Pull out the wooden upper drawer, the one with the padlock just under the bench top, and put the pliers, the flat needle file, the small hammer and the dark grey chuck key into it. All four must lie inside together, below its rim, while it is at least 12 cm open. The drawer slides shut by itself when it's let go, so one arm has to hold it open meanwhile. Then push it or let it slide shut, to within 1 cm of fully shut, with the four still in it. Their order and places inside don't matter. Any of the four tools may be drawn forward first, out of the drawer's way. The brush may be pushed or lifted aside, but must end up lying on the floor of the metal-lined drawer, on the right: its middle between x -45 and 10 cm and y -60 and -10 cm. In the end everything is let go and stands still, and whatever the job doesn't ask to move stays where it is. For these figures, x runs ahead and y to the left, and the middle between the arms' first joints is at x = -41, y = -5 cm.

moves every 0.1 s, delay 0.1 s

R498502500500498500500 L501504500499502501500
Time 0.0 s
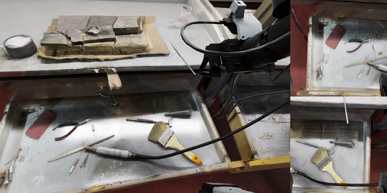C554 R553567321488589545598503521098 L421565294489589544597500523098

R496504501501496499500 L503507500499503501500
R491508501502491498495 L506517500497508502495
R485511501504486498495 L510522501496511504495
R479513500506481497491 L515528500495517505492
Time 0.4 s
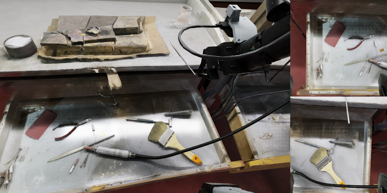C554 R553570322487589544597502525095 L422570294491591541598501520095

R475514499508477497493 L517531500495520506494
R479509498506481498500 L512521499497516506500
R479510498506480497494 L513522499497517506494
R476512500508479497494 L514525500497518506494
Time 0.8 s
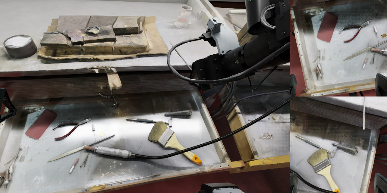C554 R547576322483587546591496541086 L427581294495594535600505501087

R479510498507481498500 L513522499498516505500
R478511497507480498494 L513524500497517504493
R476511499509479497494 L514527501497519505494
R478510498507481498500 L512522500498516504500
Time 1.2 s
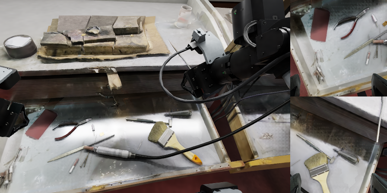C554 R542581323477584549582490556078 L431591294497595530598508484079

R478511498507481497493 L513525499497518503494
R476512499509479497493 L514529501497519503494
R479510498507482497500 L513525501497517503500
R478511497508481497494 L514528501496518502493
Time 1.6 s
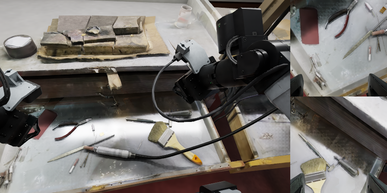C554 R536587324472582550571483569070 L436601293500596526594510466073

R476511499510479497494 L515532502496520502493
R479510497508482497500 L514528501496517501500
R478511497509481497494 L515530500496519500494
R476511499511480496494 L516532502497520500494
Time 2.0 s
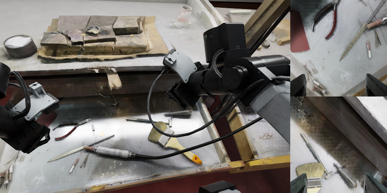C554 R531592325467579551558474578063 L439611293502598521586509449065

R479509497509482497500 L516528501497518499500
R479511497509482496493 L518531499496519498494
R477512499511481496494 L519532502497521498494
R479510497509483497500 L518528500497518497500
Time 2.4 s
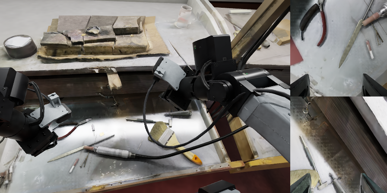C554 R525597326462575553543463582055 L443621293504598517575508434057

R479512496509482496494 L519530499496519497494
R476513498512481496494 L520532501498521496494
R479512497509483496500 L519527500498518496500
R478516496509482495493 L518526497497517496495
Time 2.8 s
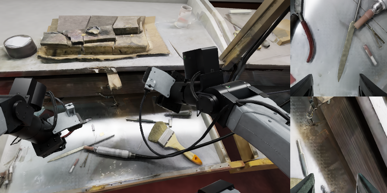C554 R519601327456571555528452583048 L447632293507599512561505421051

R475517500512481495493 L518524501498517496495
R471523498514478493492 L516522500498514496500
R471526497514478492494 L514517498498512496500
R471525497515478491493 L511508499500507496500
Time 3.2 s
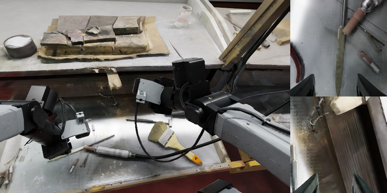C554 R512606328450564558511439578038 L450639293510599507549501413047

R472524497515479491495 L509504500500505496500
R472525497516479491495 L508502500500503496500
R473525497517480491500 L508501501500502496500
R481519495511485492500 L507501501500501497500
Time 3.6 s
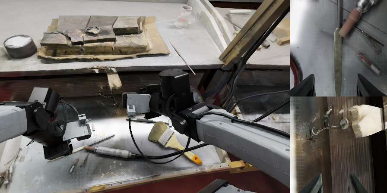C554 R503613330443557559492425566031 L451641292511599506545501411047

R483517495510487492500 L507501501500501497500
R482512498511488494500 L506501501
R483514498511488494500 L504500501
R489514496507491495500 L503500501
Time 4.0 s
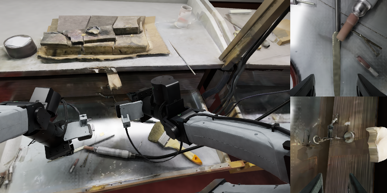C554 R498618330439553558480418554030 L452641293513599506544500410047

R490511497507492495500
R489508497506493496500
R489509497506493496500
R490509497506494497500
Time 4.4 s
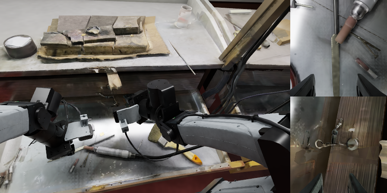C554 R495621331437551558473415546030 L453641293514599506544499410047

R492509497505495497500
R492509497504495497500
R492508498505495497500
R494506498503496497500
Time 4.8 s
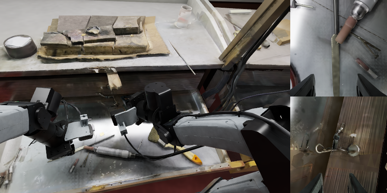C554 R493622331435549558470413540030 L453641293514599506544499410047

R496505497502497498500
R497502497
R497503497
R497503497
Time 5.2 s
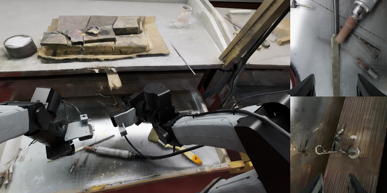C554 R493623331435549558468413538030 L453641293514599506544499410047

R497502497
R498502498
R498501499
hold
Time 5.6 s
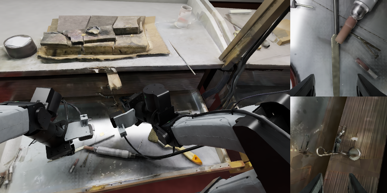C554 R492624330435549558467413537030 L453641293514599506544499410047

hold
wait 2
L499505500
L499510500
L500520498
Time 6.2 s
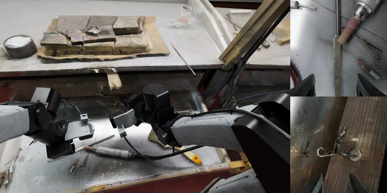C554 R492624330434549557467413537030 L453641294514599508544501410047

L500529494
L501530490496500500500
L501526489496500500500
L501519491
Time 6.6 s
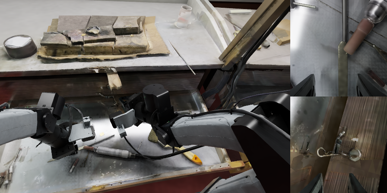C554 R492624330434549557467413537030 L453649295514599508544502410047

L501515492
L500510492
L500506492
L500506492
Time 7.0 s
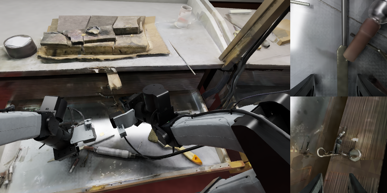C554 R492624330434549557467413537030 L453652295514599508544501410047

L500506492
L500506492
L500506492
L500506492498500500460
L500506492498500500460
L499505490497500500475
L499505490497500500489
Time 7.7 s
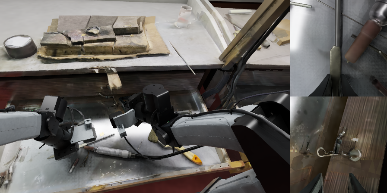C554 R492624330434549557467413537030 L453652295514599509544502410010

L499505490497500500490
L499505490497500500490
L499505490497500500490
L499505490497500500490
L498504491497500500490
L497503493497500500490
L492498498
L488494504
L487483507
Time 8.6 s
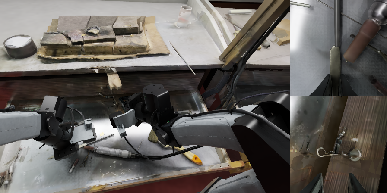C554 R492624330434549557467413537030 L453652294515599507544500410010

L488473513
L491470516505501501490
L493468519507501502490
L493474518508500502490
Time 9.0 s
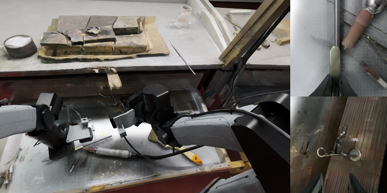C554 R492624330434549557467413537030 L451649292515599500544493410010

L493480519508500501490
L493484516507500501490
L494485516507500501490
L494485516507500501490
L494485515507500501490
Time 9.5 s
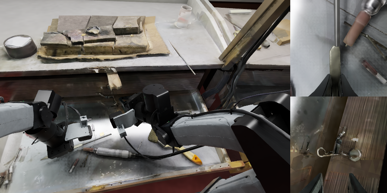C554 R492624330434549557467413537030 L451647293515599501544495410010

L495487513506500501490
L497492507503500501490
L498497503
hold
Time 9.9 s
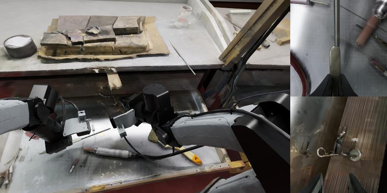C554 R492624330434549557467413537030 L450643297515599507544500410010

hold
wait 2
L498495501
L496491501500501500490
R498502501499503499500 L490479505502502500490
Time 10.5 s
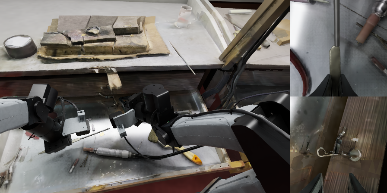C554 R492624330434549557467413537030 L449642297514599506544499410010

R495503502499506499500 L485468509504502499490
R497503504499507499500 L488473510505502499490
R497502508499511499500 L489471512505503499490
R496500511499514500500 L491470509502504498490
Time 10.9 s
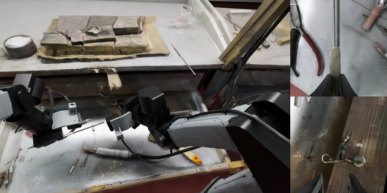C554 R490626328436551557466414538030 L444634299514599508544501410010

R493500513499517500500 L488463512504504498490
R497498514500515501500 L492472512505503498490
R498498515500516501500 L495471513505503498490
R498499514501517501500 L495469512503504497490
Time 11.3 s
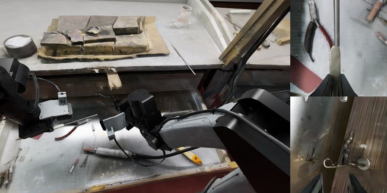C554 R487628329442553562468416543030 L439623302513599509542503409010

R494499514501518501500 L493463516504503497490
R497497513501516502500 L496475514504503497490
R497496516502518502500 L498479513502503497490
R496497517502520502500 L498479511500503496490
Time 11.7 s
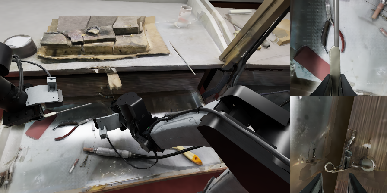C554 R485630330450554568472416546030 L436611305513598513540507409010

R492499521503522503500 L496476515501503497490
R492499524504525503500 L496478516502503497490
R495501527504521503500 L499486513501503497490
R498501528503517503500 L500493511500503496490
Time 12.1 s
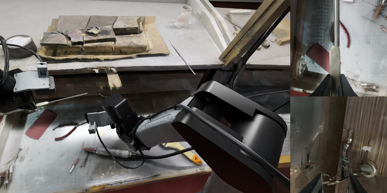C554 R480632334462552576480415548030 L433600309513598516538510408010

R501502526502512502500 L501497509499502496490
R500501525502509502500 L501498509499502496490
R501499520502507502500 L502498509499502497490
R503497518502506502500 L502499509499502497490
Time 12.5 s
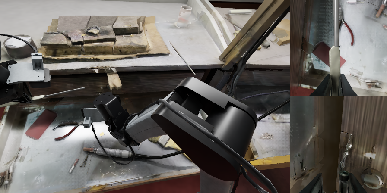C554 R477635339467551579484414549030 L432596311513598516536511407010

R506497514502505502500 L502501509499502497490
R506496513502505502500 L501502509498502496490
R506495511501505501500 L501503509498502496490
R506496511501505501500 L501504510499502497490
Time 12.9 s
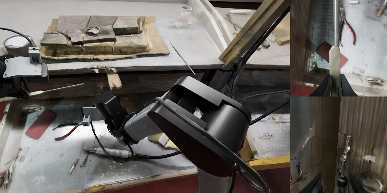C554 R477635341467550580485414548030 L431593313513598517535511407010

R506495511501505501470 L503506507499501497490
R506495511501505501470 L504507505498501496490
R508502505499503500490 L504508503497501496490
R507501505500503500489 L504508504498501496490
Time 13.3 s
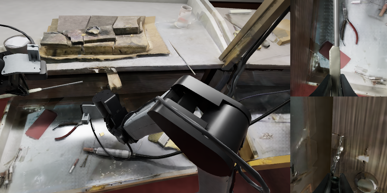C554 R476633342468549581486413547011 L431592314513598517534512407010

R507502505499503500489 L504509504498500496490
R507502505499503500490 L504509504498500496490
R507501505499503500490 L504508503498500497490
R507502505499503500490 L503504502
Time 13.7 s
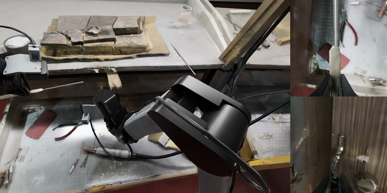C554 R476633342468549581486413547011 L431594314515598516534510406010

R507501505500503500490 L502501501
R509500491500503500490 L501500502
R512500476499503500490 L500499503
R514500468499503500490 L500499504
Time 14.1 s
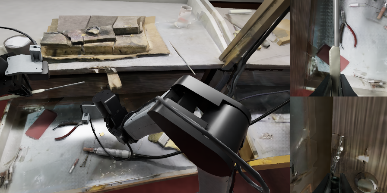C554 R476633342468549581486413547011 L432594315516598515534509406010

R519498457499504500490 L502500502500500501490
R519496450500504500490 L504501501
R519497454500504500490 L504502500
R519498455500504499490 L505504500
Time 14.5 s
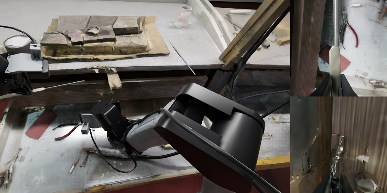C554 R478633331467549581487413547011 L431594316516597516534509406010

R519497455500504499490 L506506499499500502490
R519497459500504499490 L508507498
R519496455500504500490 L510510495498501502490
R519495453500504500490 L509512494497501502490
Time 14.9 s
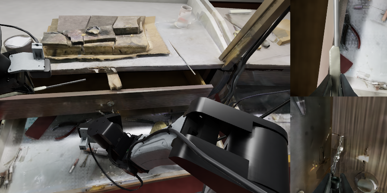C554 R480632319467549581487413547011 L432595317516597517534511407010

R519495458501504500490 L509511492497501502490
R519495457502504501490 L510513493498500503490
R519495456502504500490 L512518492498500504490
R518496462502504500490 L511515490498500505490
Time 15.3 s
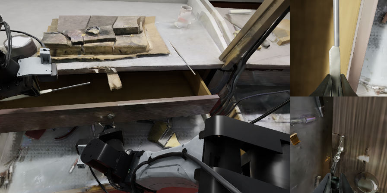C554 R482631306468550580486414548011 L435599318516597516533510406010

R518495466502503502490 L510521490499501505490
R517495469502503502490 L509528492500501506490
R517496473502503501490 L509531491499501506490
R516495476503503502490 L508534489497500505490
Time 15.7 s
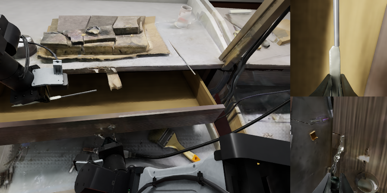C554 R484630295469551580486414549011 L438608318514598516531511406010

R515496480503503502490 L506533489498500505490
R514496486503503502490 L504528488498500504490
R513496491502503501490 L504525488498500504490
R513496494502503501490 L503522490498500504490
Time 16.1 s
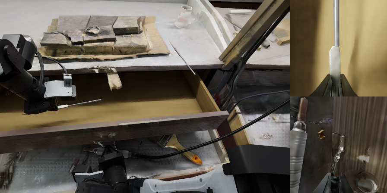C554 R485630289469550581486414549011 L440619317513598515530511405010

R512496496502503501490 L503521490498500504490
R512497497503503501490 L503518490497500503490
R512497497503503501490 L502517489497500503490
R512497498503503501490 L502516491497500503490
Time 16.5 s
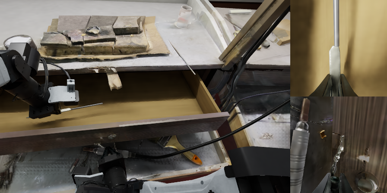C554 R485630288469551580486414549011 L441624317512598516530512405010

R512497498503503501490 L502517490496500503490
R512497498503503501490 L502517490496500503490
R512497498503503501490 L501517490496500503490
R512497498503503501490 L501517489496500503490
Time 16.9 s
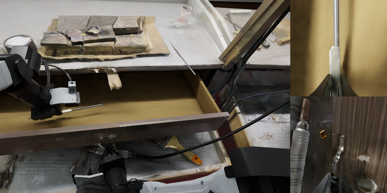C554 R485630288469550580486414549011 L441626317512598517530513405010

R512497498503503501490 L501517490496500503490
R512497498503503501490 L501515489496500503490
R512497498503503501490 L501513489496500503490
R512497498503503501490 L501510490496500503490
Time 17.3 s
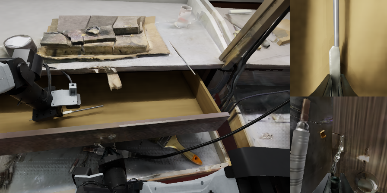C554 R485630288469550580487414549011 L441628317512598517530513405010

R512497499503503501490 L501509490496500503490
R512497499503503501490 L501509491496500503490
R512497499503503501490 L501509491496500503490
R512497499503503501490 L501508492497500502490
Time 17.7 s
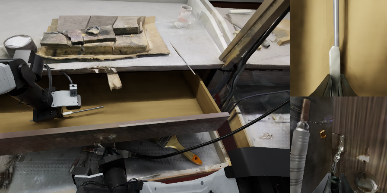C554 R485630288469550580487414549011 L441629316511598516530512405010

R512497499503503501490 L500505494
R512497499503503501490 L500503497
R512497499503503501490
R512497499503503501490
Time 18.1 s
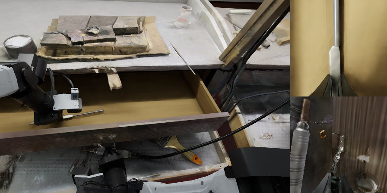C554 R485630288469550580487414549011 L441631314509599513530510405010

R512497499503503501490
R512497499503503501490
R512497499503503501490 L500499501500500500518
R512497499503503501490 L500499501500500500518
R512497499503503501490 L500499501500500500513
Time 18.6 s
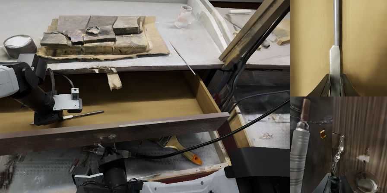C554 R485630288469550580487414549011 L441631314509599513530510405020

R512497499503503501490
R512497499503503501490
R512497498503503501490
R512497499503503501490 L500494501
R512497499503503501490 L500489501
R512497499503503501490 L500474503
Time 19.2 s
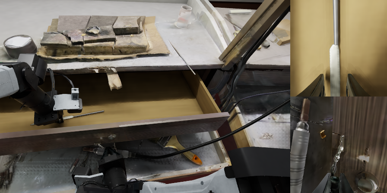C554 R485630288469550580487414549011 L441631314509599512530509405026

R512497500503503501490 L499458508503500499500
R511497500503503501490 L498462512506500500500
R511497503503503501490 L497458513508499498500
R511498507503503501490 L497452509506499496500
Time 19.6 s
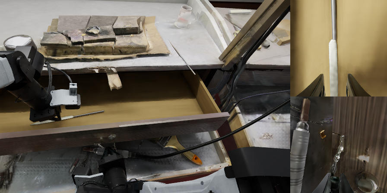C554 R485630288469550580487414549011 L441624313510599509530505405026

R511498510503503500490 L497442511507499495500
R510499508503502500490 L498452514509499495500
R509499518502502499490 L497454506509499494500
R507500527502502499490 L497452497507499493500
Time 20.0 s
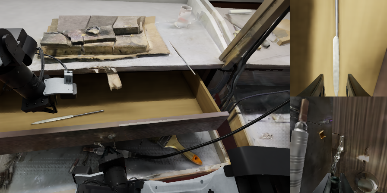C554 R485630289468550580487414549011 L442613314513599508531504405026

R507500527502502498490 L496454497508499493500
R506501533503503498490 L497461498510500494500
R505501538503503498490 L498471493508500494500
R505501536503503498490 L499478491507501495500
